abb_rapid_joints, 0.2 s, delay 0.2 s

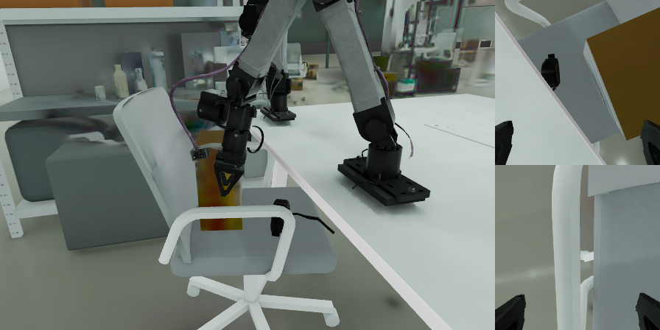R joints 142 113 54 -21 -12 -23, -290 -145 -32, -26 -6 -96, 23 97 -12, 77. L joints -121 82 62 -50 1 4, -165 59 147, -19 -28 -94, -82 57 -1, 90. Camera -401 -880 302, 21 91 -36, 97 -23 -3
T_ROB_R: MoveAbsJ [141.6,113.2,54.3,-21.3,-12.1,-23.3], vmax, fine, tool0;
T_ROB_R: g_MoveTo 77.1;
T_ROB_L: MoveAbsJ [-120.8,82.2,62.3,-50.4,1.1,4.0], vmax, fine, tool0;
T_ROB_L: g_MoveTo 89.6;

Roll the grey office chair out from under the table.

T_ROB_R: MoveAbsJ [141.7,113.6,54.9,-21.6,-12.7,-23.7], vmax, fine, tool0;
T_ROB_R: g_MoveTo 76.2;
T_ROB_L: MoveAbsJ [-121.0,82.7,63.0,-50.7,1.5,4.2], vmax, fine, tool0;
